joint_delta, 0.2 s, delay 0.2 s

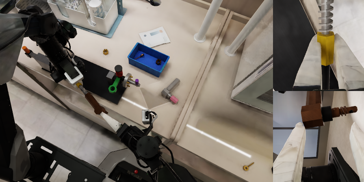R joints 58 147 -50 -87 16 81, 245 171 91, 25 96 -14, 9 -17 -98, 48. L joints 10 129 -85 62 -19 126, 311 331 84, -15 -34 -93, -92 40 1, 17. Camera 145 13 695, 35 17 -92, 44 -90 0

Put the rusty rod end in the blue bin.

R523465507535435919501 L500500500500500500483
